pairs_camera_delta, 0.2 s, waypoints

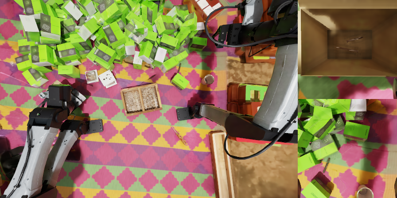R 290 -232 466, -14 -39 91, 99 -12 10, 98. L -392 15 634, -36 -18 92, 67 -73 12, 98. Camera 720, 7 -9 -99

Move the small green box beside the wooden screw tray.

R: position x=+0 y=+0 z=+0 rotation rx=-0.4 ry=+0.1 rz=+0.2 grip=+1 | L: position x=-14 y=-18 z=+26 rotation rx=+10.8 ry=-9.9 rz=+1.5
